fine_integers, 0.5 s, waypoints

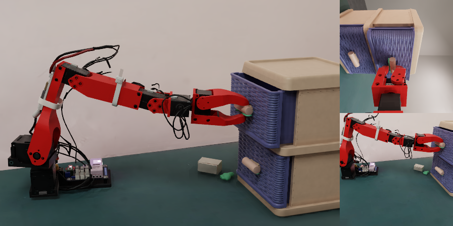R 246 -53 131, 98 -21 -6, 6 -2 100, 13. Camera 69 -628 287, 15 95 -27, 99 -16 0
24635,-5309,13106,13615,10844,10325,1276

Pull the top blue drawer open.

19807,-5918,12695,13904,10457,9944,0
